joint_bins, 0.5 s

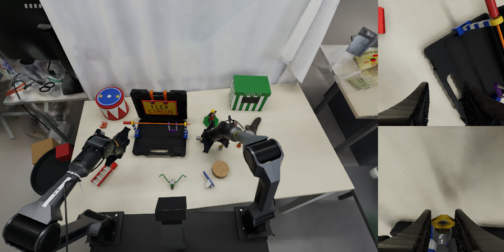R joints 12 111 -60 37 25 91, 379 -129 57, 30 36 -89, -94 29 -20, 23. L joints -19 71 -50 8 48 -83, 280 222 203, 45 -6 -89, 77 -49 42, 34. Camera -112 -33 950, 54 -3 -84, -5 -100 0

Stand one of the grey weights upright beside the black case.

139 124 137 138 101 80 33 73 128 141 155 132 108 91
